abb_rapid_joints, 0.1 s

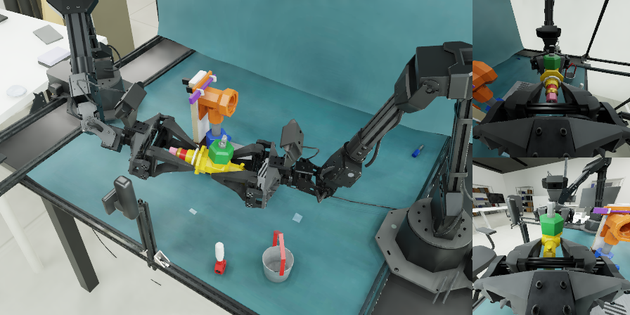R joints 20 12 56 -6 -74 4, -162 -63 168, -41 91 9, 91 41 1, 40. L joints -42 17 22 100 62 -130, -186 -1 179, 33 -92 -20, -94 -33 0, 42. Camera -682 -439 796, 61 40 -69, 55 -84 0
T_ROB_R: MoveAbsJ [20.0,11.6,56.3,-5.8,-74.3,3.8], vmax, fine, tool0;
T_ROB_R: g_MoveTo 40.1;
T_ROB_L: MoveAbsJ [-42.2,17.1,22.1,100.4,61.8,-129.9], vmax, fine, tool0;
T_ROB_L: g_MoveTo 41.9;

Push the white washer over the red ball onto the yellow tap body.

T_ROB_R: g_MoveTo 0.0;
T_ROB_L: MoveAbsJ [-41.5,17.5,21.7,100.7,61.2,-129.8], vmax, fine, tool0;
T_ROB_L: g_MoveTo 35.6;
